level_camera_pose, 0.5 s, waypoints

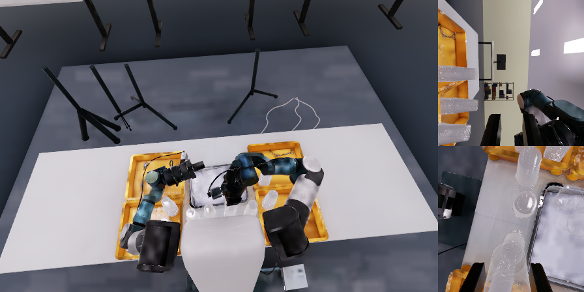R 14 1034 345, -30 93 -19, -32 8 94, 45. L -111 1028 516, 94 -9 33, -11 -99 2, 22. Camera 1334, -2 85 52, 100 2 0
R503758336470593481468508594045 L472757379594491533489401502022

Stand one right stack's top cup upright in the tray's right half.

R505759345460585466515542589043 L472757379594491533489401502020
